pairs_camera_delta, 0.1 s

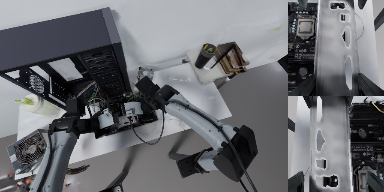R -41 93 632, -54 46 70, -29 -89 35, 72. L -141 129 625, 62 9 78, 33 87 -36, 47. Camera 771, 0 -37 -93

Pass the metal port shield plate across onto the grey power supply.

R: position x=+5 y=-4 z=-8 rotation rx=-0.1 ry=-1.1 rz=-1.0 grip=+1 | L: position x=+2 y=-3 z=-2 rotation rx=+0.5 ry=+1.0 rz=+0.1 grip=-11
